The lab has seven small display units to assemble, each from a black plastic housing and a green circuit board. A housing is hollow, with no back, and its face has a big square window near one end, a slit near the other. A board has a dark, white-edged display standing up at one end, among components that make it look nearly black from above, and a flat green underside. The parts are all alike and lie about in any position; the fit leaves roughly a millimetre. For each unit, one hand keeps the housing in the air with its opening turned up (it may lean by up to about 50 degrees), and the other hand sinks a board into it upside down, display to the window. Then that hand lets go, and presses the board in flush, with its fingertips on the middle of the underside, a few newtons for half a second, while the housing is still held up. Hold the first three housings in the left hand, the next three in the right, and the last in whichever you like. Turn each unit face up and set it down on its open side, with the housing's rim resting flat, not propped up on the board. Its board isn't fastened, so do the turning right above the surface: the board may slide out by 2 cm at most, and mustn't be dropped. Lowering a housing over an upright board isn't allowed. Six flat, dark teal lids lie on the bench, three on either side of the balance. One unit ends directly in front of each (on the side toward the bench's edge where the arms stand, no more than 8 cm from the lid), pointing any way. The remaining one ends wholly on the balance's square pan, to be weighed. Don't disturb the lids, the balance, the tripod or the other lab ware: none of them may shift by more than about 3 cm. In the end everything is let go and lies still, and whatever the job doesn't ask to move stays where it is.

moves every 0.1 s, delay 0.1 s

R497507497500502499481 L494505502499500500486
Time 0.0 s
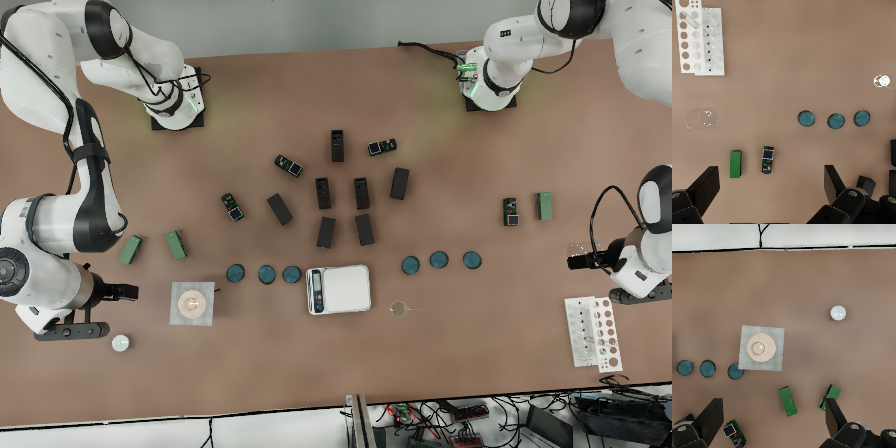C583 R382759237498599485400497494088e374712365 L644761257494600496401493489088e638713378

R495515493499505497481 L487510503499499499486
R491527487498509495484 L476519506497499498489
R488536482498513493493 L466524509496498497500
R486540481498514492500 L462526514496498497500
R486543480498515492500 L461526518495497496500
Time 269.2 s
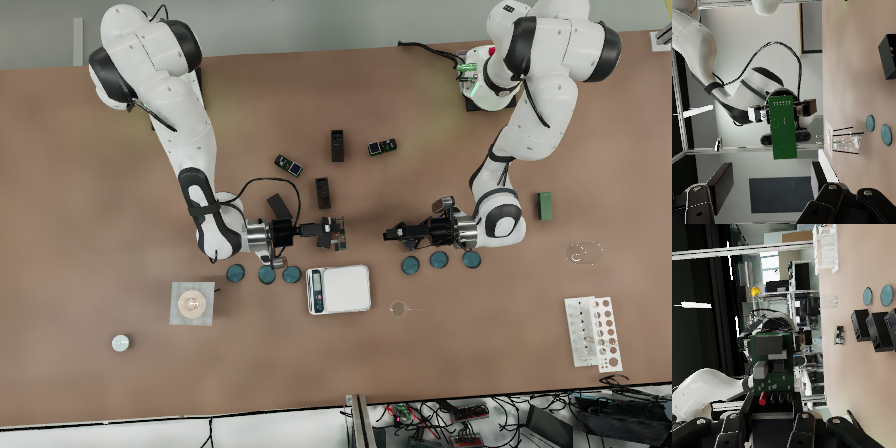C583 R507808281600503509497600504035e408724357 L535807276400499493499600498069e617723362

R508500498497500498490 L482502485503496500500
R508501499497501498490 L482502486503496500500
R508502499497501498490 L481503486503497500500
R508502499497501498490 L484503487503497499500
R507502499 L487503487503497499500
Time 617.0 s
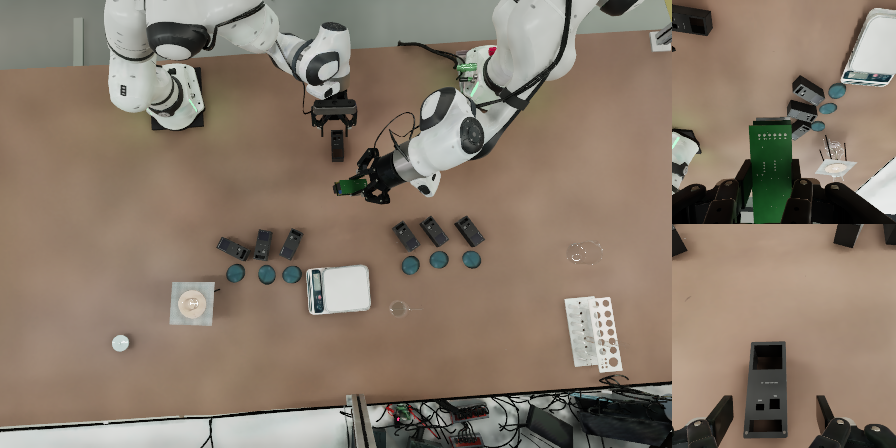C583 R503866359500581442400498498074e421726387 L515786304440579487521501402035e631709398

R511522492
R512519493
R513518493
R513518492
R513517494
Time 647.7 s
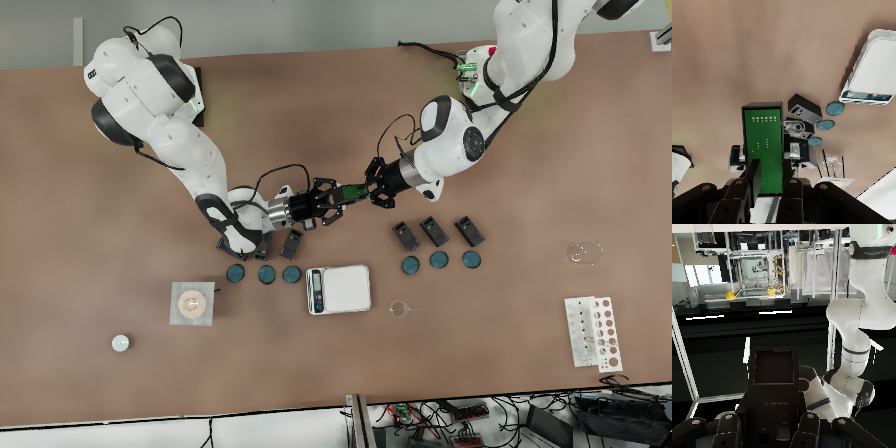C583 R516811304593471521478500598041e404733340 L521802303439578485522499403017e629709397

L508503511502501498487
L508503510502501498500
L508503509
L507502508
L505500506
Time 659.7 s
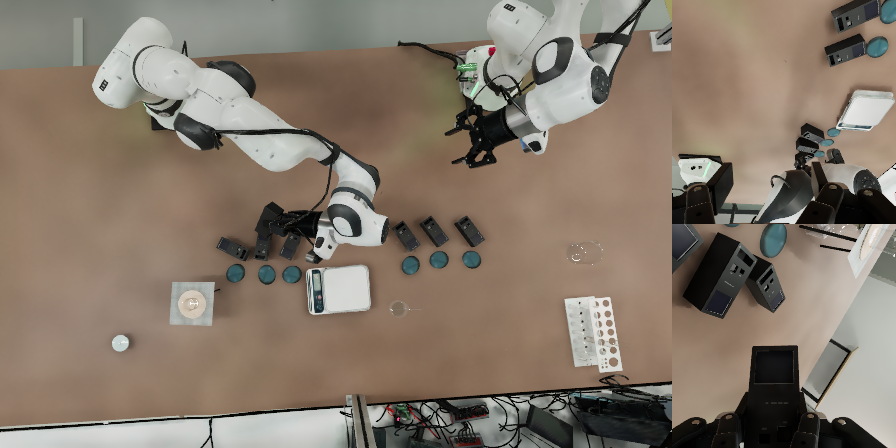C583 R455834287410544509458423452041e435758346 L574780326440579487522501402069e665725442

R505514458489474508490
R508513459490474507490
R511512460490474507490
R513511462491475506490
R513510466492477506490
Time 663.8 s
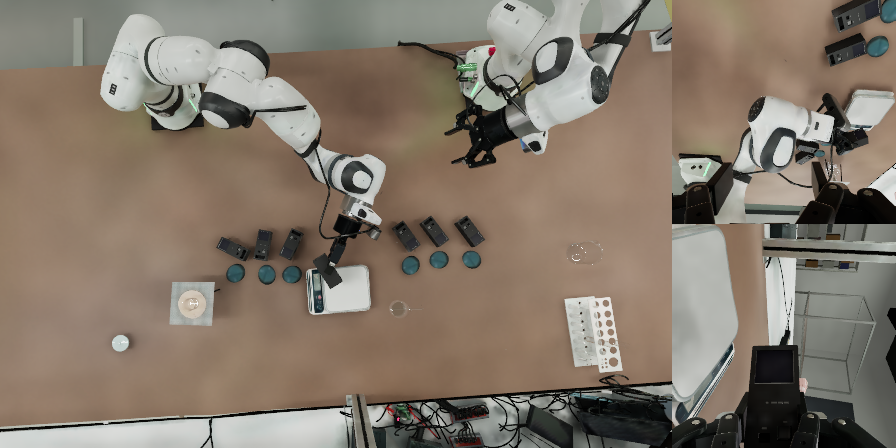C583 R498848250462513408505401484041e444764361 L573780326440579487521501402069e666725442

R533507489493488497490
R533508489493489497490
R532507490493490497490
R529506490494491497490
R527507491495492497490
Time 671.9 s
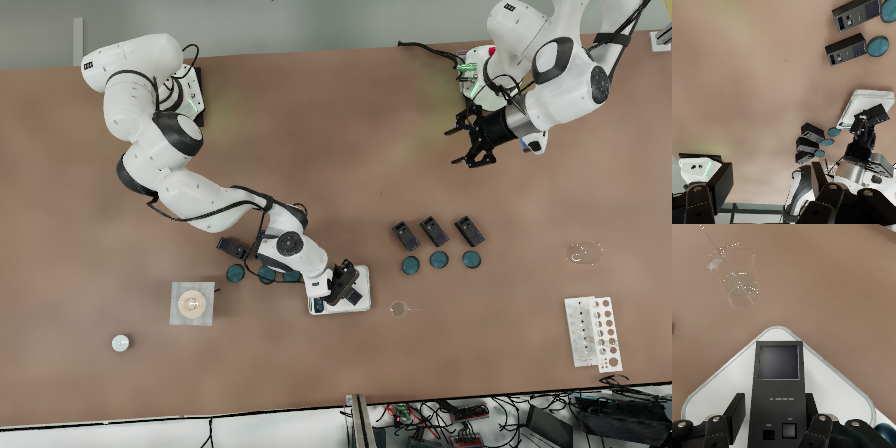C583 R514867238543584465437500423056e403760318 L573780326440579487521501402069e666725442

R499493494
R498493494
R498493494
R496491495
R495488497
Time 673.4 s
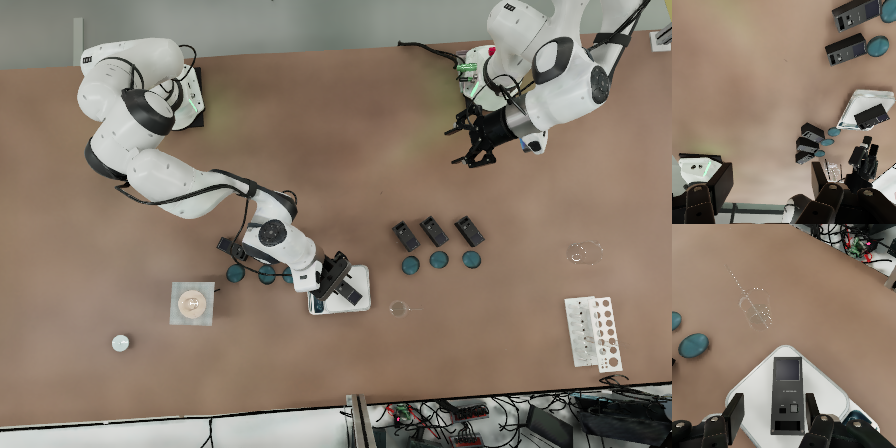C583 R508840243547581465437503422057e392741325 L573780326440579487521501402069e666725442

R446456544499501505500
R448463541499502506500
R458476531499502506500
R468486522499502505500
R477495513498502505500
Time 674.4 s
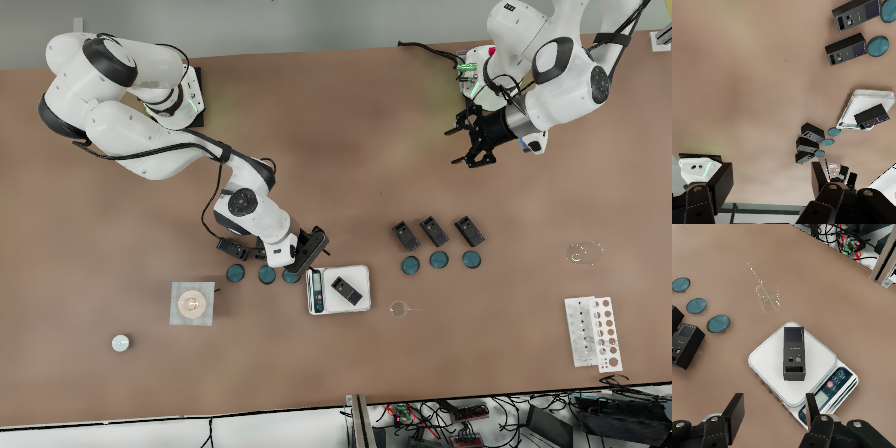C583 R494824258545583466437502422057e380723341 L573780326440579487521501402069e666725442

R492497500499502502500
R494497501
R496498501
R498500501
R499501500
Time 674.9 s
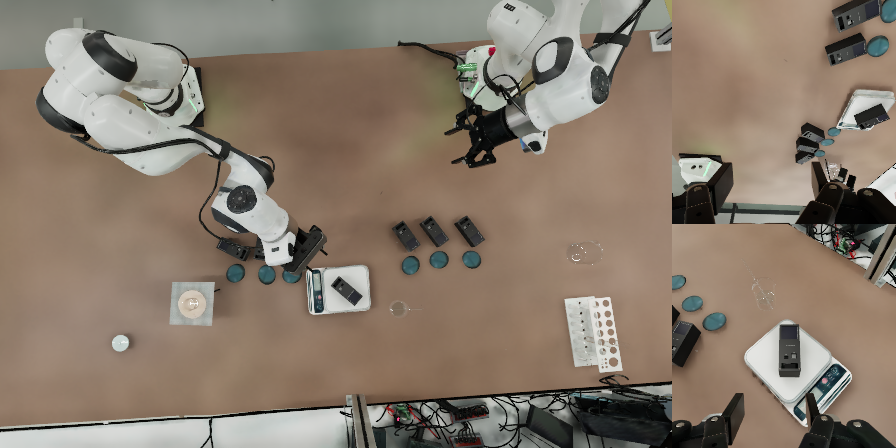C583 R492823258543583464437500423057e380722344 L573780326440579487521501402069e666725442

hold
R501501499
R501501499
R502501499
R502501499
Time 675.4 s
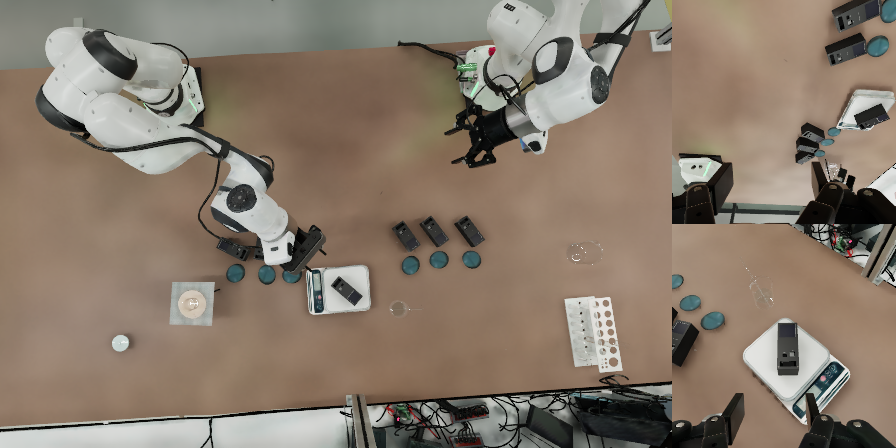C583 R491823258542583464436500423057e380722344 L573780326440579487521501402069e666725442

R502500499
R503500500
R503500500
R503500500
R503500500
R502500499
R502500499
R501500498
R501500498
R501500499
R502500499
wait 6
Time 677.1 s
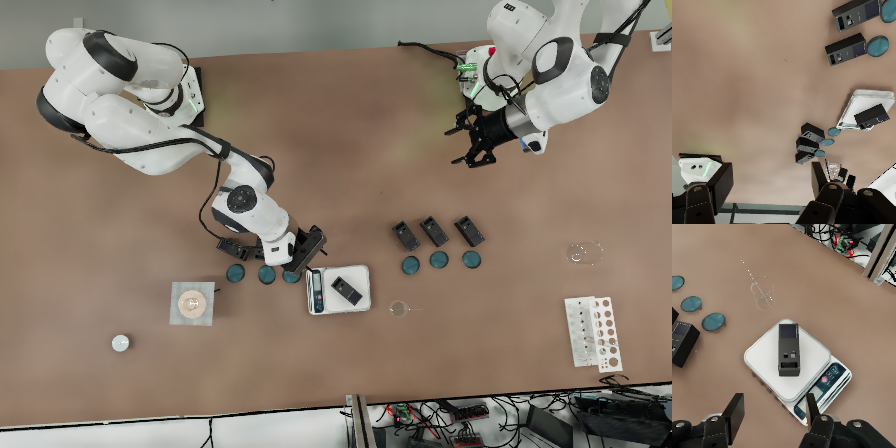C583 R492823258543583464436500423057e380722344 L573780326440579487521501402069e666725442

hold
hold
hold
hold
hold
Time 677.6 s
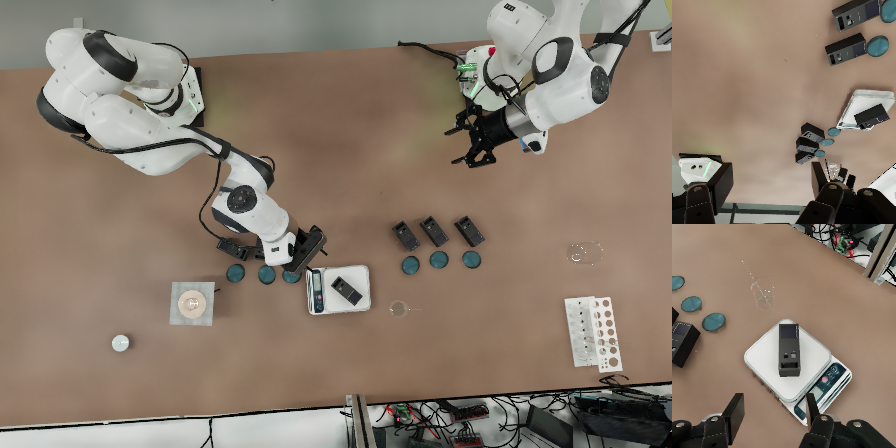C583 R492823258543583464436500423057e380722344 L573780326440579487521501402069e666725442

done
